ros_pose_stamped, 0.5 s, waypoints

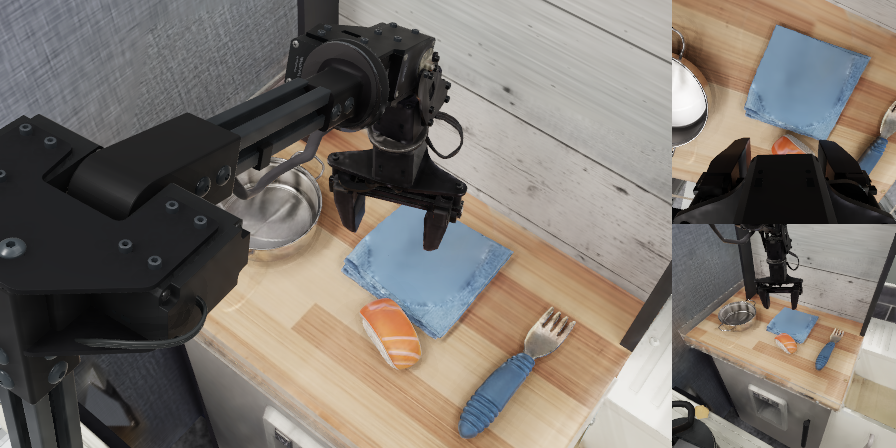R 325 35 89, -4 -7 -100, 36 -93 5, 52. Camera 21 -163 608, 44 36 -82, 64 -77 0
pose: {position: {x: 0.3248, y: 0.0347, z: 0.0887}, orientation: {x: 0.982, y: 0.183, z: -0.024, w: 0.029}}
gripper: {position: 0.0516}

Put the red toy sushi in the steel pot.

pose: {position: {x: 0.2862, y: 0.0007, z: 0.0635}, orientation: {x: 0.889, y: 0.457, z: -0.013, w: 0.008}}
